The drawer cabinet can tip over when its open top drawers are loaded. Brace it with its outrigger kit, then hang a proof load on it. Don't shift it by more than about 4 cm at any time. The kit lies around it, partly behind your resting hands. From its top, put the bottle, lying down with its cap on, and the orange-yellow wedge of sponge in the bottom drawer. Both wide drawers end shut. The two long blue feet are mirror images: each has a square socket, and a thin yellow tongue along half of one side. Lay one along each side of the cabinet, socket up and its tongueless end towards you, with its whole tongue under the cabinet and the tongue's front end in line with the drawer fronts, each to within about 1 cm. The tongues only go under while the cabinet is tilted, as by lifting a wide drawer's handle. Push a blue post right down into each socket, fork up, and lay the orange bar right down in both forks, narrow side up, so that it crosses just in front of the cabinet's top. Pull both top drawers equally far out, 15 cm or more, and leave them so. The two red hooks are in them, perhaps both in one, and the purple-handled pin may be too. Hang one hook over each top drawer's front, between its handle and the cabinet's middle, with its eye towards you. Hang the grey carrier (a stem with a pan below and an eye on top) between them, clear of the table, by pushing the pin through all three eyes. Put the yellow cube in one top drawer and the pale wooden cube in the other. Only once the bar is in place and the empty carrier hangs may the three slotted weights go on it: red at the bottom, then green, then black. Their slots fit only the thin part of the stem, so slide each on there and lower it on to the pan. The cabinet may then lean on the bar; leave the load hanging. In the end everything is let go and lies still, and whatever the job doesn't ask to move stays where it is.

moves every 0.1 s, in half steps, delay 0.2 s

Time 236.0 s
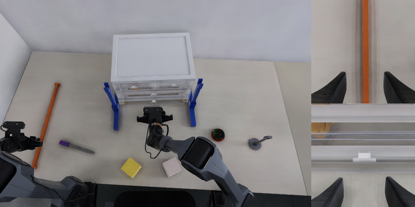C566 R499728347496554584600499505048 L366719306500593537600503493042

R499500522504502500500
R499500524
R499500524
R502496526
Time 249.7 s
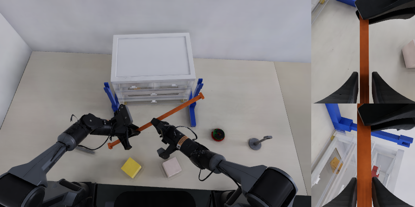C566 R498691317431530566461408502016 L483696308567573513533487406031

R496494502
R498494500
R498496500
R498496500
R498494500
R498496500 L480484497
R498496500 L462464494
R503486522502508504490 L440460498502486502511
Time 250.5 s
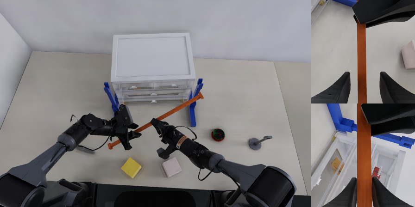C566 R498691317431531566461408502016 L483696308567573514533487406033

R511478543504514508490 L428466498504472502511
R518468567507522512490 L430484502506464502506
R525462583509530513490 L436500500504464502500
R523460581509528513490 L448506503504468504500
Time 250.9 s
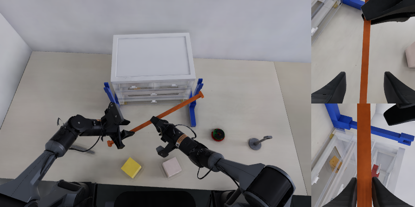C566 R498690322434529569463407503016 L473688309565572524544490411043

R514444573509528519490 L444506509504464504500
R506430566510526527490 L441504512506460504500
R503438550510520525490 L448506509504466504500
R495428542510516529490 L448506507504466504500
